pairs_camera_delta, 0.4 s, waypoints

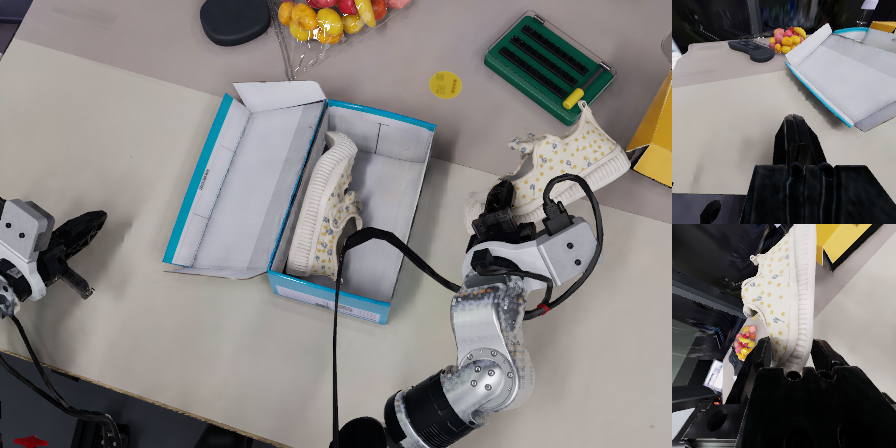R 188 -19 798, 32 -59 74, 47 78 42, 43. L -279 -7 883, 58 -56 60, 79 56 -24, 0. Camera 883, 0 -38 -93

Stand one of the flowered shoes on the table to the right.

R: position x=+9 y=+38 z=+50 rotation rx=+9.2 ry=-17.0 rz=+4.0 grip=-43 | L: position x=+0 y=+0 z=+0
